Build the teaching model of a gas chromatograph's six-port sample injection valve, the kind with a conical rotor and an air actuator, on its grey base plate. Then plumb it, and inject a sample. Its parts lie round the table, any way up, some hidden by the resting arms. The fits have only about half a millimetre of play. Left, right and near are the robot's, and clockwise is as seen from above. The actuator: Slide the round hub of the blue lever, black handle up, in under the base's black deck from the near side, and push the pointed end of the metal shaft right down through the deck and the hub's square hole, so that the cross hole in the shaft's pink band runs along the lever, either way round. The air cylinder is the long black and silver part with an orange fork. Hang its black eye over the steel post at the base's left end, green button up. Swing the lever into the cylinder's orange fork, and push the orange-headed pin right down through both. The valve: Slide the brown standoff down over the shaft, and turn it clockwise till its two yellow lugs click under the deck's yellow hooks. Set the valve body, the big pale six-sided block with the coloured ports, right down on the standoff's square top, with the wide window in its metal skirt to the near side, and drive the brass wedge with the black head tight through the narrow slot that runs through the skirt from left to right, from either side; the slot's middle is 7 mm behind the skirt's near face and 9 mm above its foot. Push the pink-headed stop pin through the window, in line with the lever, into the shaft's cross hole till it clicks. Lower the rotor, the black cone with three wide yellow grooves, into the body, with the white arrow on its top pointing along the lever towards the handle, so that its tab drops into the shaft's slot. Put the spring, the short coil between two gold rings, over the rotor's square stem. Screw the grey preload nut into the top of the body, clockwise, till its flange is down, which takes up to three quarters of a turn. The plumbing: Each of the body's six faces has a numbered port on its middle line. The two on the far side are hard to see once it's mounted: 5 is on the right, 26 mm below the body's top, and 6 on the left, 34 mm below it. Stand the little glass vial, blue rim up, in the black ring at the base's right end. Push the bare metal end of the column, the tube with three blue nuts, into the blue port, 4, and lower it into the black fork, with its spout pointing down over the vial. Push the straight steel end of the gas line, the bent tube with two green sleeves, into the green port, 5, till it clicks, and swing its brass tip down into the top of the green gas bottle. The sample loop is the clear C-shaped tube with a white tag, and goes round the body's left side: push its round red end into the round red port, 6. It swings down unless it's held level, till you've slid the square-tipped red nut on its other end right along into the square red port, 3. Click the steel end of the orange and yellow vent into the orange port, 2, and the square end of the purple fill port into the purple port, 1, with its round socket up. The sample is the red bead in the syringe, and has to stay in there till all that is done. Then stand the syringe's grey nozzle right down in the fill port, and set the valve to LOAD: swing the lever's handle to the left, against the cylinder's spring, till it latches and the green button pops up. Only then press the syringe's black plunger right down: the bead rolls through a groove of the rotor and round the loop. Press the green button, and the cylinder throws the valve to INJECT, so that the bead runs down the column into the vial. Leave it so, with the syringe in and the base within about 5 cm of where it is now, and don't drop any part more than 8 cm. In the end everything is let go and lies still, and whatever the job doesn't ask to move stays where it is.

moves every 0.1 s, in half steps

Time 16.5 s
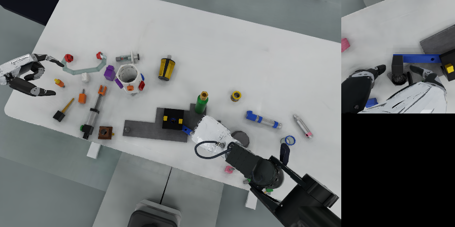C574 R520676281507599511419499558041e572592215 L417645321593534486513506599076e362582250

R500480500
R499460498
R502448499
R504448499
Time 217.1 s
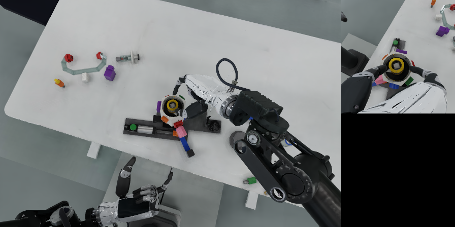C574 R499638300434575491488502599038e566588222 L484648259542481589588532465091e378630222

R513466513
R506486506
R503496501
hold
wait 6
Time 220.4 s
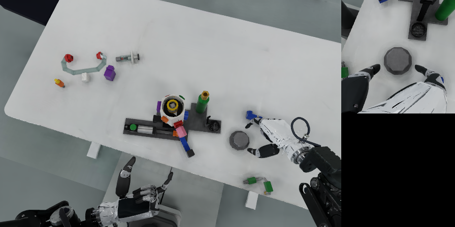C574 R553674282449586500500500600060e579595201 L484648259542481589588532465091e378630222

hold
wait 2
R492516501
R484530501502498499500
R478534499
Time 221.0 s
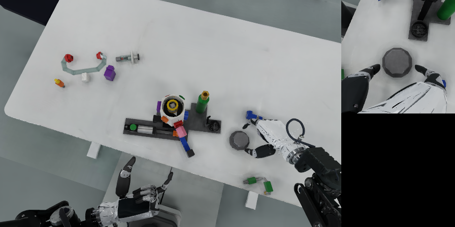C574 R552677282450586500499499600060e578597201 L484648259542481589588532465091e378630222

R480530498
R489516499
R496506499
R500502500499500498483
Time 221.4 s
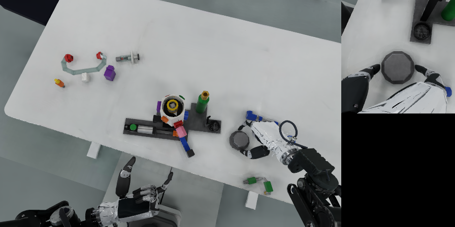C574 R549681282450586500499500600059e577599202 L484648259542481589588532465091e378630222

R500502500499500498483
R498500501500500500460
R498500501500500500460
R498500501500500500462
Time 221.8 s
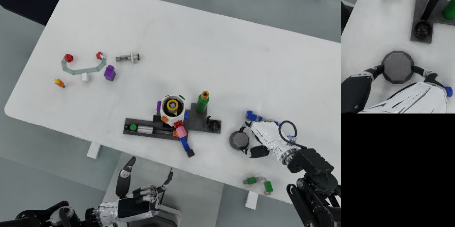C574 R549681282450587499499500600043e577599202 L484648259542481589588532465091e378630222

R499500503500500500462
R498500501500500500462
R500480500
R502460499
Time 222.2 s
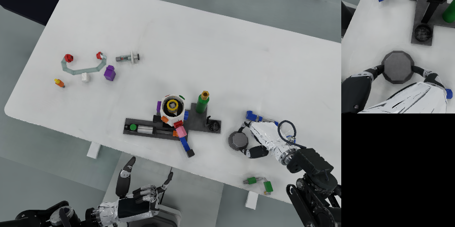C574 R548679281450586499498500600043e578598202 L484648259542481589588532465091e378630222

R508452504
R506454504
R505474503
R506488504
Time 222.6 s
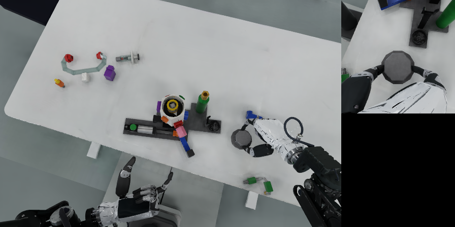C574 R549673281450587499498500600043e580594200 L484648259542481589588532465091e378630222

R503496503
R503496503
R503498501
R503498501
R503498501
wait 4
R487478504500496500490
R474456511500494500490
R456426519501488502490
